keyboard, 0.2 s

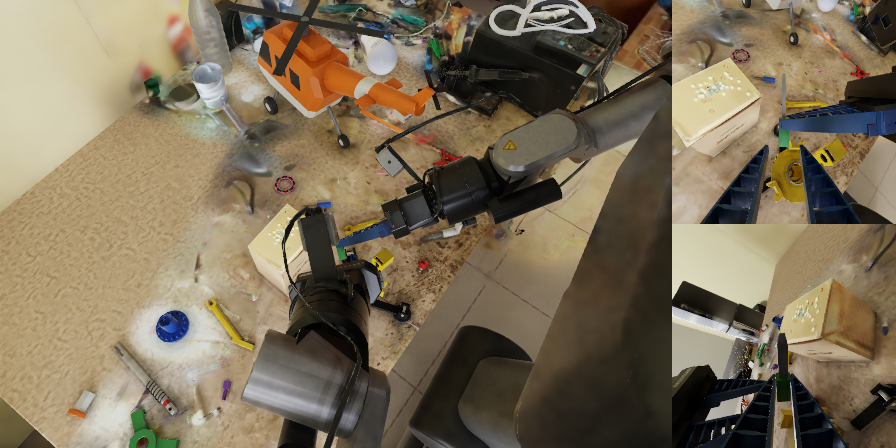R 14 588 289, -90 34 -25, 15 81 56, 13. L 9 582 250, 7 66 75, 96 -26 14, 30. Camera 733, 0 88 48, 100 0 0

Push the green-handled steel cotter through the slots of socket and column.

R> x13 L> f6 w7 x1
